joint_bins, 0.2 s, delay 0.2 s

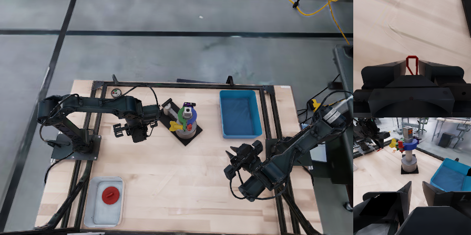R joints 43 83 59 -67 55 90, -47 -190 186, 63 53 -57, 66 -76 2, 22. L joints 14 89 64 -65 0 83, 56 204 108, 0 2 -100, 33 -94 -1, 19. Camera -297 23 1031, 42 1 -91, 3 -100 1

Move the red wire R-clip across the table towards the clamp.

128 127 128 127 128 128 69 121 133 133 128 128 124 0
